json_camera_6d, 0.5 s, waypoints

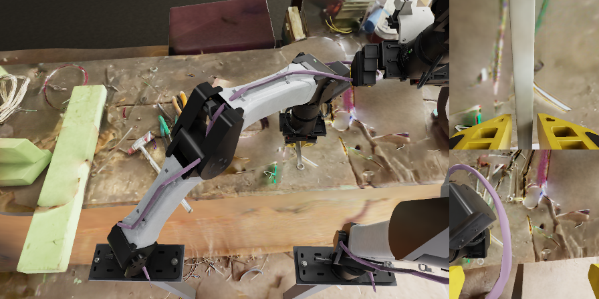R 300 -131 540, 6 8 100, 100 0 -6, 94. L 188 -17 759, 9 50 86, 100 -2 -10, 19. Camera 710, -4 -51 -86
{"right": {"position": [0.300, -0.131, 0.540], "rotation": [0.005, -0.997, 0.081, 0.998, 0.000, -0.058], "gripper": 0.094}, "left": {"position": [0.188, -0.017, 0.759], "rotation": [0.028, -0.867, 0.498, 0.995, -0.023, -0.096], "gripper": 0.019}}

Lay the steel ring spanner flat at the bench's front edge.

{"right": {"position": [0.300, -0.131, 0.540], "rotation": [0.005, -0.997, 0.081, 0.998, 0.000, -0.058], "gripper": 0.094}, "left": {"position": [0.189, 0.009, 0.797], "rotation": [-0.026, -0.861, 0.508, 0.999, -0.042, -0.021], "gripper": 0.000}}
